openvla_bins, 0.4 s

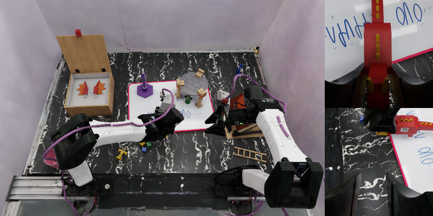R 172 68 825, -91 12 39, 17 -77 62, 40. L 18 66 946, 19 -27 94, 97 18 -14, 36. Camera 930, 1 -51 -86

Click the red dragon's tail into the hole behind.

128 128 128 128 128 128 113 128 128 128 128 128 128 0
